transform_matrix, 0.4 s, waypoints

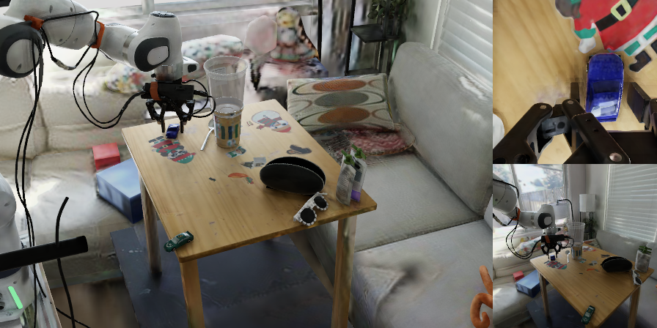R 531 216 15, 0 0 -100, -87 49 0, 51. Camera 71 -1202 875, 37 75 -56, 90 -44 0
matrix: -0.493 -0.870 0.003 0.531 -0.870 0.493 -0.003 0.216 0.001 -0.004 -1.000 0.015; gripper: 0.051

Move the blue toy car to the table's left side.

matrix: -0.491 -0.871 0.000 0.536 -0.871 0.491 -0.001 0.224 0.001 0.000 -1.000 0.015; gripper: 0.057
